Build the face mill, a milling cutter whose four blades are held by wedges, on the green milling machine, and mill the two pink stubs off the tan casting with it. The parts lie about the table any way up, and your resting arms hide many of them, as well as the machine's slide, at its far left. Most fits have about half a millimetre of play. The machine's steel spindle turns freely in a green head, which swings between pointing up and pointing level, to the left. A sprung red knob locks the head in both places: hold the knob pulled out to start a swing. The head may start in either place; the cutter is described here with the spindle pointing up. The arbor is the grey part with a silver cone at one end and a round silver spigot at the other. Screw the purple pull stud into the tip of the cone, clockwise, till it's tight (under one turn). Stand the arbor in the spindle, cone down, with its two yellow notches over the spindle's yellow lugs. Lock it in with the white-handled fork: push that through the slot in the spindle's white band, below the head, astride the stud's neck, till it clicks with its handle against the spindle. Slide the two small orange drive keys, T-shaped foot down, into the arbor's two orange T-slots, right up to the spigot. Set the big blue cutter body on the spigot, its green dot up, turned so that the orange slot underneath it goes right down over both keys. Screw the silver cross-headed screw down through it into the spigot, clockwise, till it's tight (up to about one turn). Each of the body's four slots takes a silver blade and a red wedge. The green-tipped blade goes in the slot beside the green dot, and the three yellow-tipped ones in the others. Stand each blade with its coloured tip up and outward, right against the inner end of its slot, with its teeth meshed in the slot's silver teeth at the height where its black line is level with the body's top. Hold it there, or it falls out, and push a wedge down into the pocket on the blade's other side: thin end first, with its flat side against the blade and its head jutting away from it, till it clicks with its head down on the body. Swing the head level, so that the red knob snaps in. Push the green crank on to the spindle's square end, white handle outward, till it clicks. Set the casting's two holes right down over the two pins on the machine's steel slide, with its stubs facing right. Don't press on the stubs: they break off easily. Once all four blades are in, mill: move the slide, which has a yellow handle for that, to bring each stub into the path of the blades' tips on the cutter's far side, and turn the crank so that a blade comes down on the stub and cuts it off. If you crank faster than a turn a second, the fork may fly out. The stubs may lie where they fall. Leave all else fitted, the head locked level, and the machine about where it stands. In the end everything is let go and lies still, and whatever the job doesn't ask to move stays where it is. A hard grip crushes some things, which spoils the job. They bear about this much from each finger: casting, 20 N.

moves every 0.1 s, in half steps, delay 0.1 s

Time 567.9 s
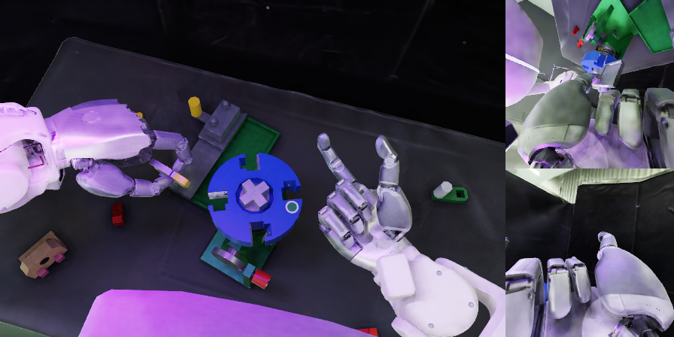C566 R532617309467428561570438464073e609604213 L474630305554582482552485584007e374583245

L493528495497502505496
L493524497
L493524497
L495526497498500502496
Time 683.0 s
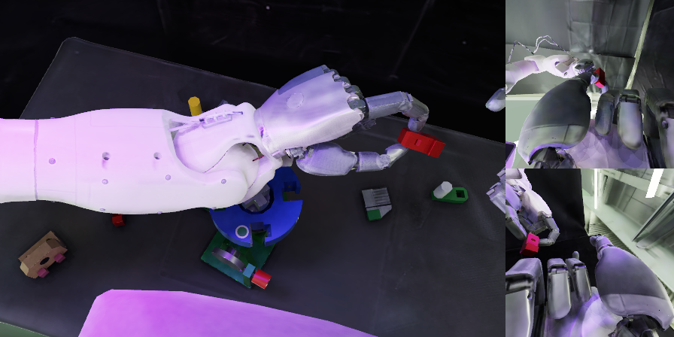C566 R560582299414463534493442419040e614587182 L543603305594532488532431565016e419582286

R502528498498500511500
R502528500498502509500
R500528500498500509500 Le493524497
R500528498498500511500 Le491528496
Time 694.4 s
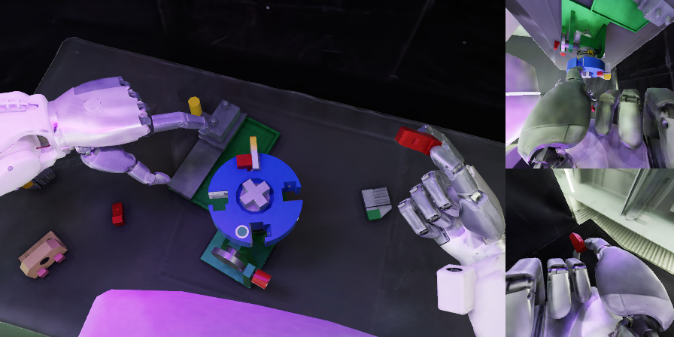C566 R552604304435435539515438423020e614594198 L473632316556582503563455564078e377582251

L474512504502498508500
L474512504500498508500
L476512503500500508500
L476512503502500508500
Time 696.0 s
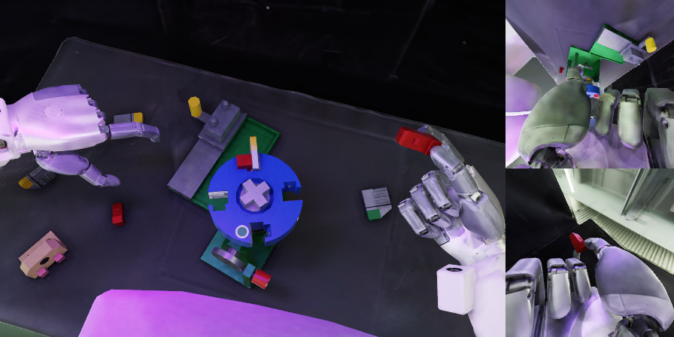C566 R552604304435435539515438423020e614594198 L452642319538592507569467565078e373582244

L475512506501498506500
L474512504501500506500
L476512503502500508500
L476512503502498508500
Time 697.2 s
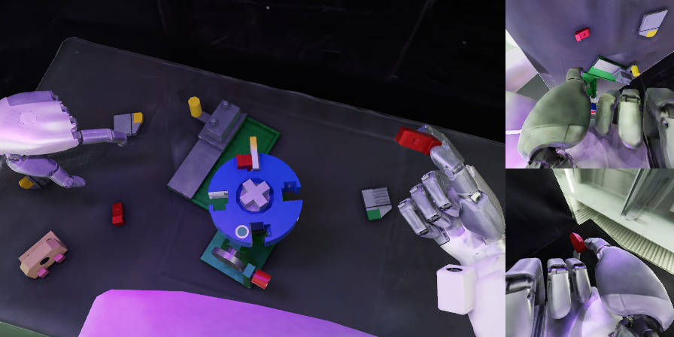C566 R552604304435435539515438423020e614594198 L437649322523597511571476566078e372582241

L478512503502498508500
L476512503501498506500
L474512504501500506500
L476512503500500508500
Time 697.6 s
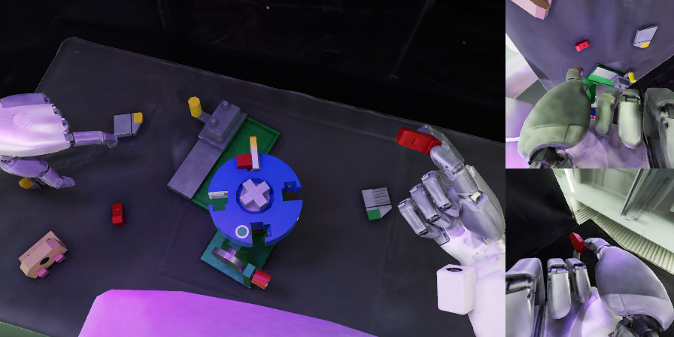C566 R552604304435435539515438423020e614594198 L432652322518598512572479566078e372582241

L476512503500498508500
L476512503501498506500
L474514504501500506500
L476514503502500508500
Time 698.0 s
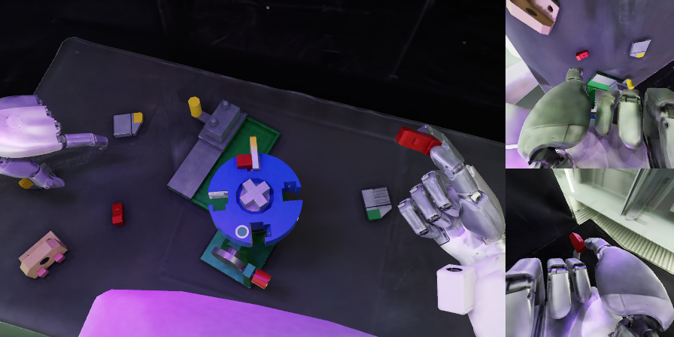C566 R552604304435435539515438423020e614594198 L427655323513598512572482567078e372582240

L480512502501498506500
L478510503501498506500
L474512504502500508500
L474512504502500508500
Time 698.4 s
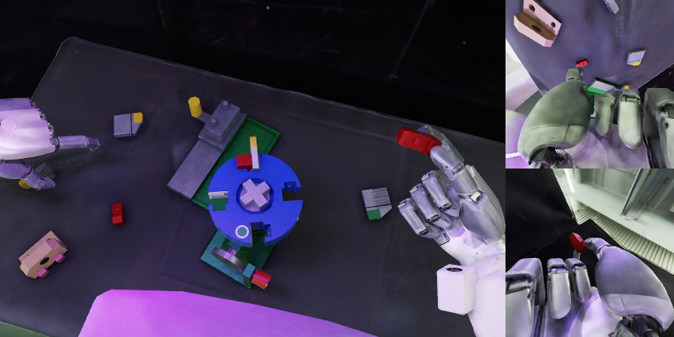C566 R552604304435435539515438423020e614594198 L422657324507599514573485567078e372582240

L476512503501498506500
L476512503501498506500
L476512503502500508500
L476512503502500508500
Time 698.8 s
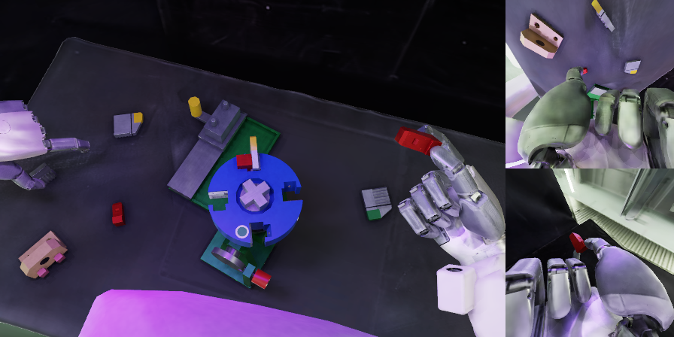C566 R552604304435435539515438423020e614594198 L416660325502599515573488568078e372582240

L478512503501498506500
L479512505501498506500
L477512505501498506500
L477512505501500506500
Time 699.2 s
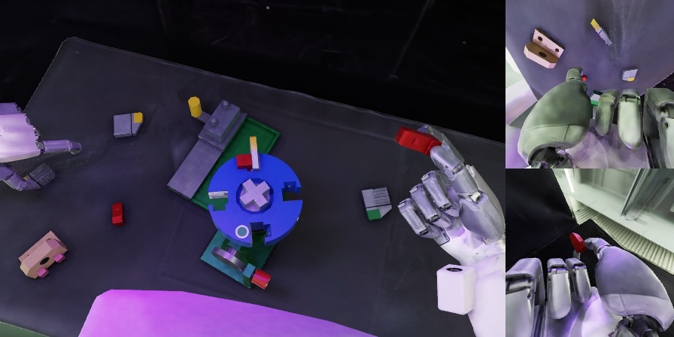C566 R552604304435435539515438423020e614594198 L411662325497599515572491568078e372582240

L476512503502500508500
L478514503500500508500
L474514504500498508500
L478512503501498506500
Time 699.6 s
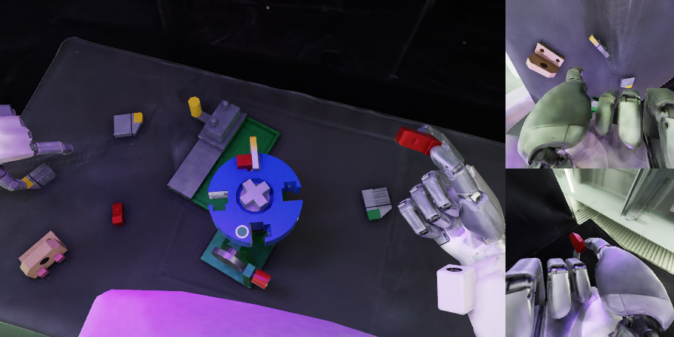C566 R552604304435435539515438423020e614594198 L406665326491598516572495569078e372582241

L479512505501498506500
L488506503
L492508502
L488512503500500502500
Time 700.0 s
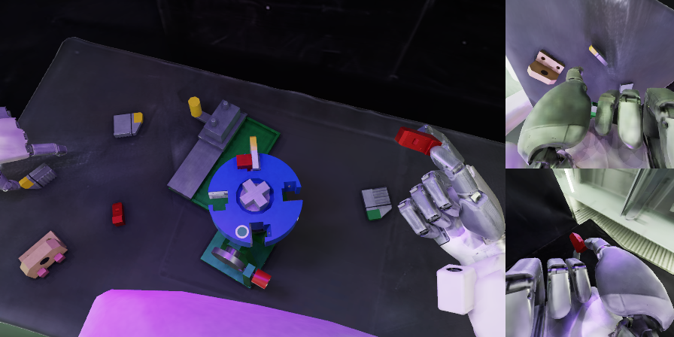C566 R552604304435435539515438423020e614594198 L403667327488598516572497569078e372582241

L488512503501500504500
L491512504
L491510504500500502500
L492508502
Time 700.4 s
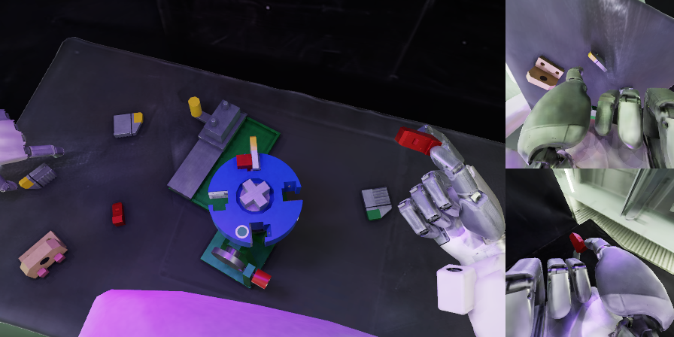C566 R552604304435435539515438423020e614594198 L400670327486598517572498570078e373583242

L492508502501500504500
L493508504
L495508503
L496506501
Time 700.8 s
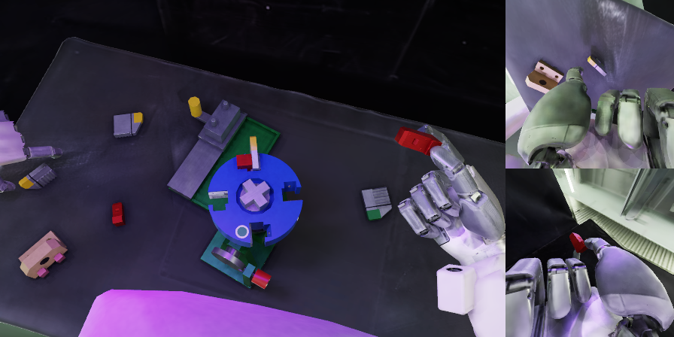C566 R552604304435435539515438423020e614594198 L399671328484597517572500570078e373583243

L496506501
L494506501500500502500
L496504501
L497504503
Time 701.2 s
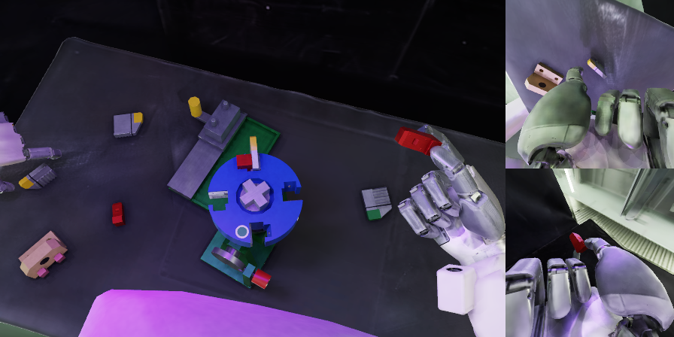C566 R552604304435435539515438423020e614594198 L398672328484597517572500570078e373583244

L495506503
L496504501502500502500
L496504501
L494506501
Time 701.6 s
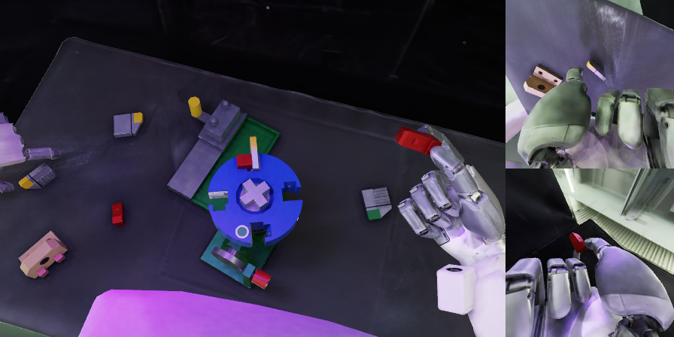C566 R552604304435435539515438423020e614594198 L397673328483597518572500570078e373583244

L496506501500500502500
L496504501
L496504501
hold
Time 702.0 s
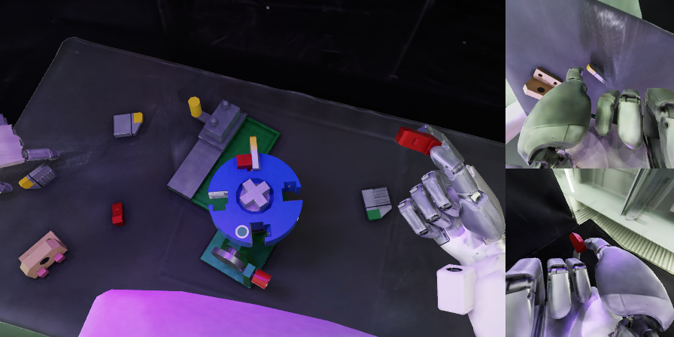C566 R552604304435435539515438423020e614594198 L396674328482597518572501570078e373584244

hold
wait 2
L500506502
L500512500500498500500
L502512498
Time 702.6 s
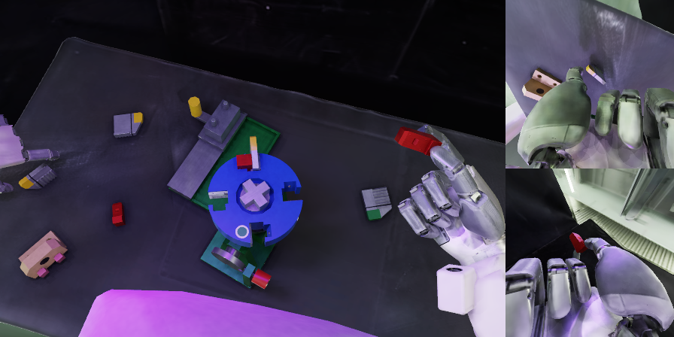C566 R552604304435435539515438423019e614594198 L395676329482597518571501570078e374584245

L502512498
L500510500
L500508500
L500508500
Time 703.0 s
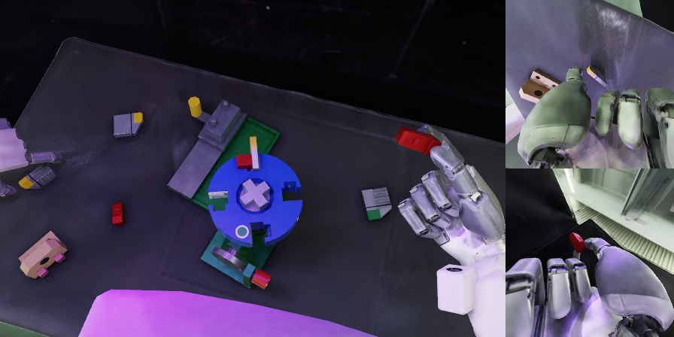C566 R552604304435435539515438423019e614594198 L396678328482597518571501570078e374584246

L498508502
L498506502
L500506500
L500506500
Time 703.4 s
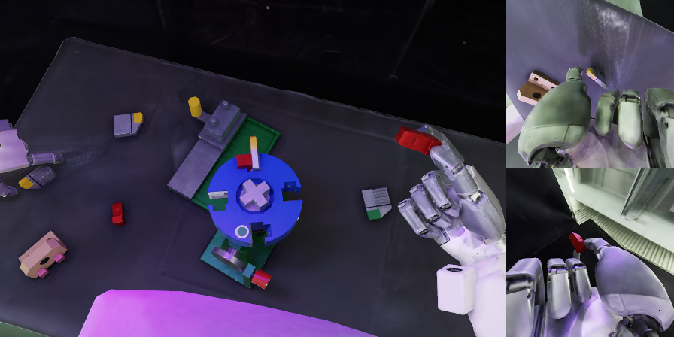C566 R552604304435435539515438423019e614594198 L395679329482597518571501570078e375585247

L498506502
L498508502
L500508500
L500506500
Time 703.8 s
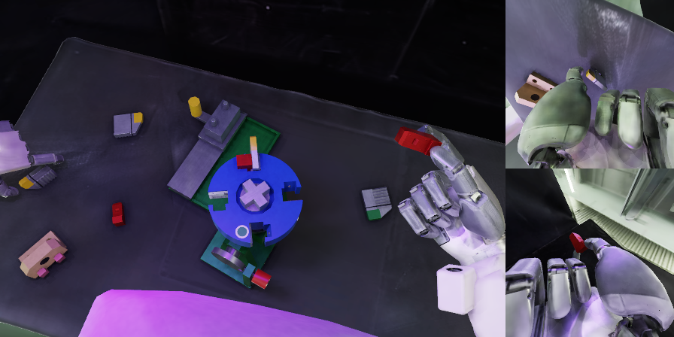C566 R552604304435435539515438423019e614594198 L395681329482597518571501570078e375585248

L498504502
L498506502
L500508500e505492511
L500506500e505490511
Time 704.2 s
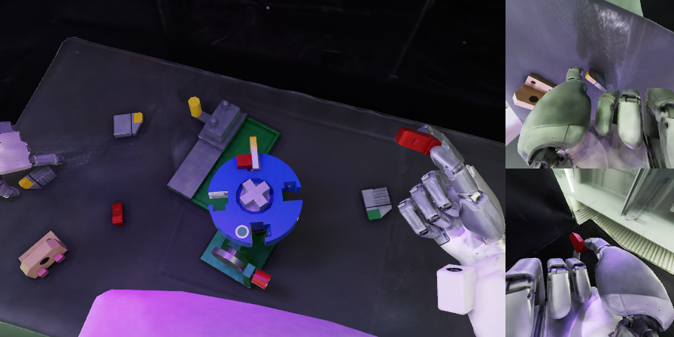C566 R552604304435435539515438423019e614594198 L395682329481597517571501570078e376585249

L502494508502498500460
L500498502500498500460
L498500500500500500460
L498500500500500500460
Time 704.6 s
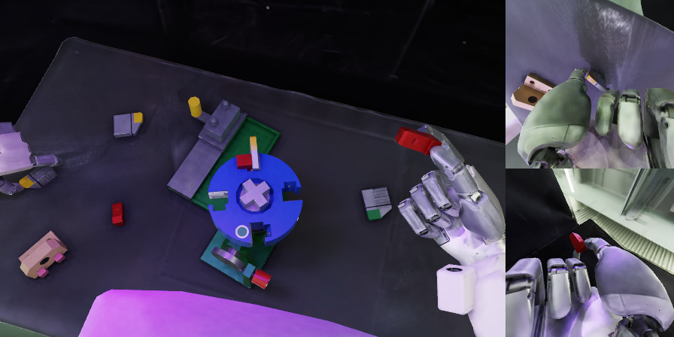C566 R552604304435435539515438423019e614594198 L395682329482597518571501571057e376584250

L500500500500500500460
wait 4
R494502499501500496490 L504488499498498500490
R490504500504498491490 L505476497496496499490
R487504499504496489490 L503472497
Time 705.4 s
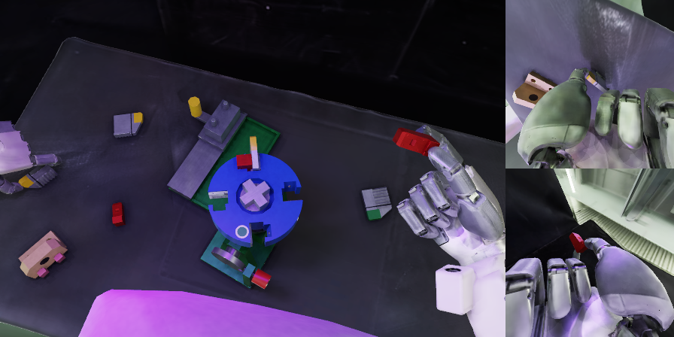C566 R551605303433436538514438422019e614594198 L395681329481597516570502571057e376584249

R487502499504496491490 L503474497498496498490
R490504500504496491490 L504472499496496499490
R490504500504496491490 L504472499496496499490
R489504498502498491490 L504478499498496498490
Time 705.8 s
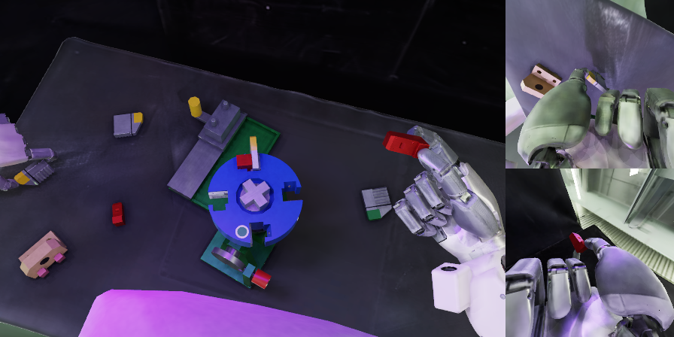C566 R549605303427440534512440421019e614594199 L396675329482597513568503573057e374583246

R485506497503496487490 L511484493493490495490
R479508499506494482490 L519484492486486493490
R477508499508494482490 L521484491484486493490
R484506500505496487490 L515488495488490494490
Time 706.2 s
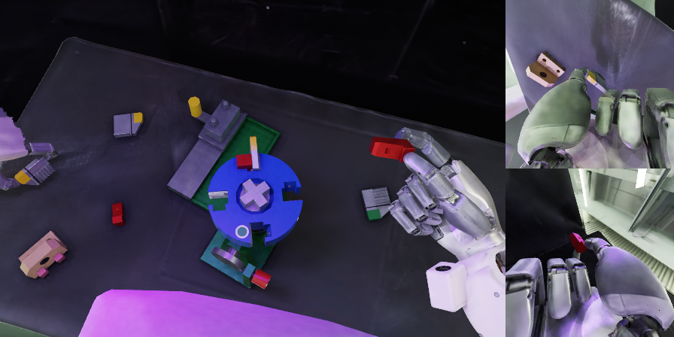C566 R545607303420448529508442419019e614594200 L399671327485599504562506578057e374582245

R484506500505496485490e498510502 L517492494488488494490
R477508499508494480490e498510502 L523490491486484493490
R475512497508492480490 L525490490484484493490
R485506499504496489490 L513494495491490496490
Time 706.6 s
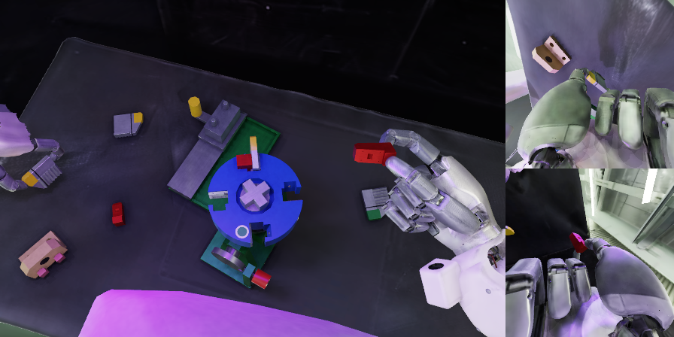C566 R541608302413457523504445416019e613595202 L403669325490599492554512583057e374582246

R485506499504496489490 L513494495491490496490
R477508499506494480490 L521492491486484493490
R475508499507494478490 L525490492484484493490
R485504499506496488490 L513494495491490496490
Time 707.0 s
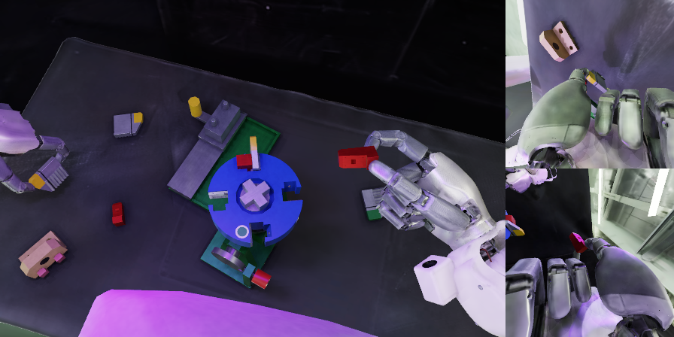C566 R537610302407468518501449414019e613594203 L407668324495598482546518587057e374582247

R485506499506496488490 L513494495491490496490
R479508497508494482490 L521492491486484493490
R475508497508492480490 L525490492484484491490
R485506499503496487490 L513494495491490496490
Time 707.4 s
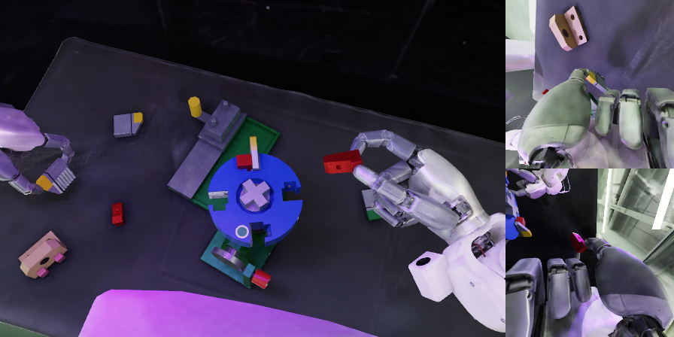C566 R533611302403478513499453412019e613594205 L411666322502596473538525589057e375582248

R486506501503496487490 L513494495491490496490
R477508499508494482490 L521492491486486493490
R475508497510494479490 L525490490484484493490
R485506499503496487490 L513494495491490496490
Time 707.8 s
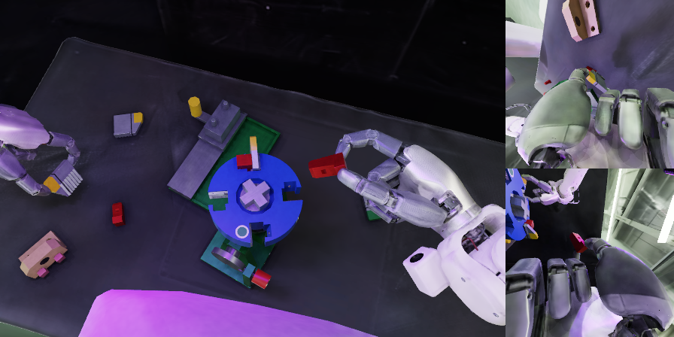C566 R528613301401490508497458409019e612593207 L415664321509593464531532590057e375582249

R485504499504496489490 L513494495491490496490
R477508497508494482490 L521492491486484493490
R475508497508492480490 L523490491484484493490
R485504499503496487490 L513494495489490496490
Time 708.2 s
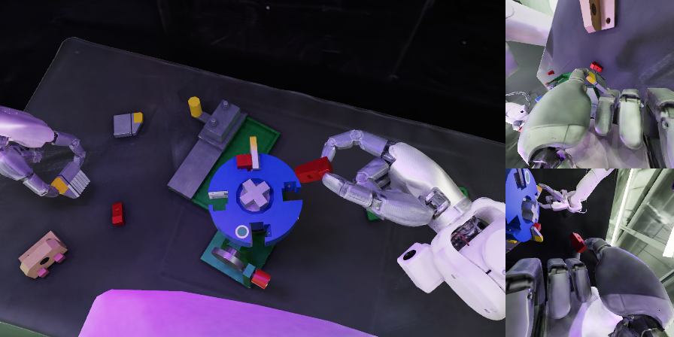C566 R524614301400502504496462408019e612592210 L419663319517589457523539589057e376582249

R485506499505496487490 L515496495491490496490
R477508499508494482490 L521492491486486493490
R475508499508494480490 L523490491484484493490
R485506499504496489490 L513496495491490496490
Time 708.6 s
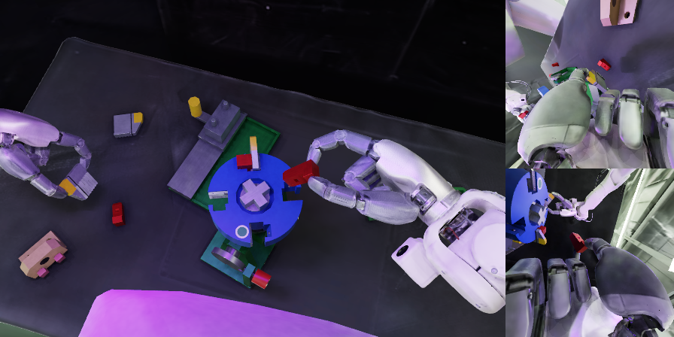C566 R520616301401515500495467406019e611591212 L423661318526583451516547587057e376582250

R485504499506496488490 L513496493491490496490
R477508497508494480490 L521492491484484493490
R475508497507492478490 L523490491484484493490
R485504499504496489490 L513494495491490496490
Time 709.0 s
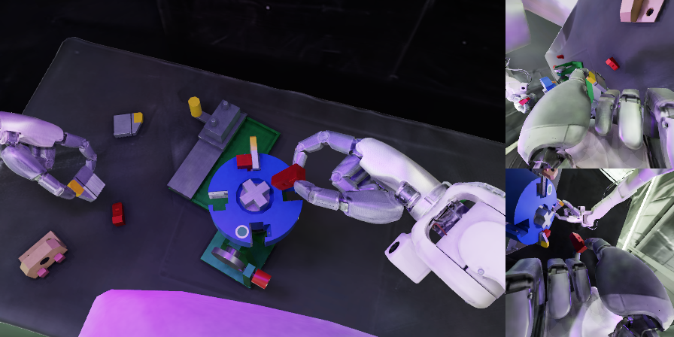C566 R516617300404527497495472404019e611590215 L427660316534577446510554583057e376582250

R484506500506496488490 L513496493491490496490
R477510499508494482490 L521494491484486493490
R475508497508492480490 L523490491482484494490e503492505
R485504499503496487490 L513494493491490496490
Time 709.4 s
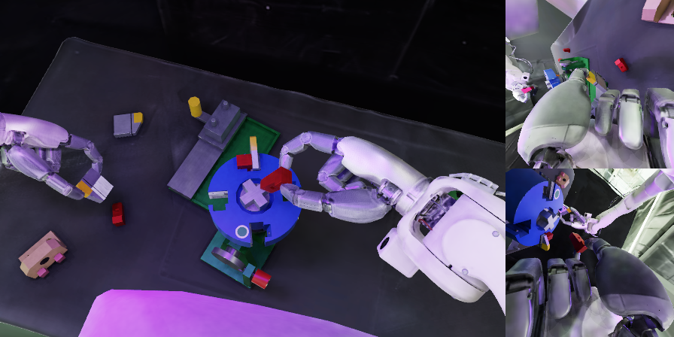C566 R512619300408538495496477403019e609588219 L431658314543569442505562578057e376582251

R483504498505496487490 L516492497493490495490
R477508497508494482490e492500518 L521492491486484493490
R475508497508492480490e491500523 L522492489484484493490
R485506497503496487490 L513496493489490496490
